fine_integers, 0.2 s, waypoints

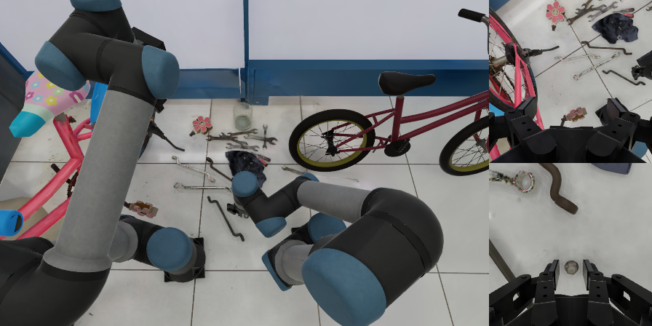R 139 -3 24, 0 0 -100, -9 -100 0, 30. L 333 233 470, 1 0 -100, -64 -76 -1, 85. Camera -178 18 1054, 46 -3 -89, -10 -99 -2
13921,-276,2446,31363,-1449,22,3011,33254,23315,46986,-29439,10756,-188,8495

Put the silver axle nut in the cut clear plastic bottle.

13915,-299,2437,31343,-1457,7,0,33245,23320,46998,-29438,10756,-185,8500
